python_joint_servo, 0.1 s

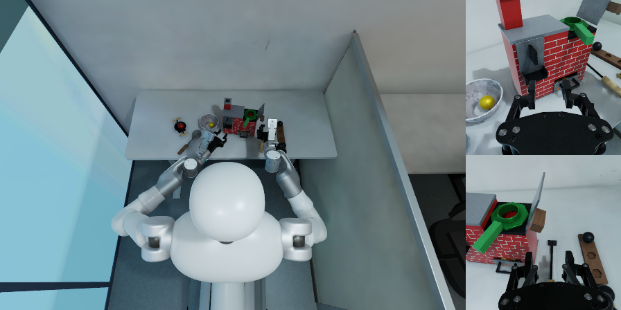R joints 22 29 -27 -115 61 44 -51, 559 -186 174, 91 2 -41, 1 -100 -1, 44. L joints -30 40 52 -105 -48 11 14, 546 34 150, 83 -54 -14, -55 -84 0, 33. Camera -129 -11 1228, 46 -1 -89, 0 -100 1
right.servo_j([0.391, 0.504, -0.472, -2.009, 1.071, 0.773, -0.883])
right.gripper.move(0.044)
left.servo_j([-0.524, 0.693, 0.910, -1.824, -0.839, 0.189, 0.248])
left.gripper.move(0.033)

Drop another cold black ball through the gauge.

right.servo_j([0.389, 0.590, -0.420, -1.877, 1.055, 0.754, -0.689])
right.gripper.move(0.058)
left.gripper.move(0.034)
